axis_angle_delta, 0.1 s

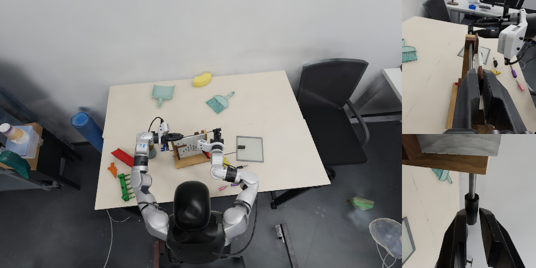R 425 -104 203, 96 -7 -26, 27 4 96, 14. L 393 64 228, 17 -95 -25, -97 -20 11, 5. Camera -85 -32 1110, 48 0 -88, -3 -100 -2

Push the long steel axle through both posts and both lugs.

right position: -0.1 0.5 0.0; rotation: -0.79 0.57 0.21 0.2; gripper: 0.0
left position: 0.0 0.0 0.0; rotation: -0.10 -0.06 0.99 0.1; gripper: 0.0
